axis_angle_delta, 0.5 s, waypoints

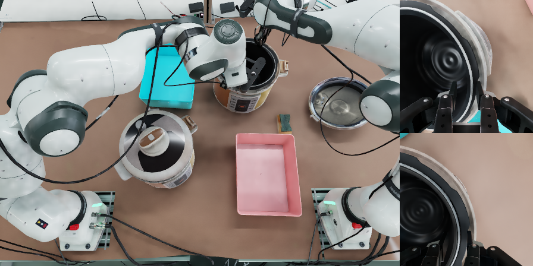R 635 -214 237, 0 -2 -100, 81 -59 2, 30. L 462 -90 238, 21 -17 -96, -79 55 -26, 31. Camera -35 32 1047, 33 1 -94, -1 -100 -2

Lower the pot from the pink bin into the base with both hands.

right position: 0.0 0.0 4.6; rotation: -0.01 0.99 -0.15 0.3; gripper: 3.1
left position: -1.1 1.1 4.6; rotation: 0.23 -0.02 -0.97 0.6
